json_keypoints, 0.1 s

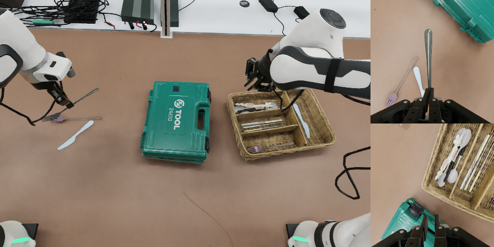R 500 -269 228, 11 21 -97, -81 -55 -21, 16. L 417 356 201, -11 -23 -97, -79 -57 23, 5. Camera -2 2 903, 45 -5 -89, 0 -100 6
{"right": {"points": [487.0, -293.5, 345.0, 514.7, -258.7, 232.1, 485.3, -278.6, 224.6]}, "left": {"points": [430.2, 384.5, 316.8, 406.6, 349.2, 203.8, 426.5, 363.6, 198.0]}}

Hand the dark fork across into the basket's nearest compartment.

{"right": {"points": [455.9, -267.8, 353.9, 484.3, -217.7, 247.1, 458.9, -241.5, 235.4]}, "left": {"points": [416.1, 328.7, 320.6, 393.3, 282.1, 211.9, 407.0, 295.5, 205.2]}}
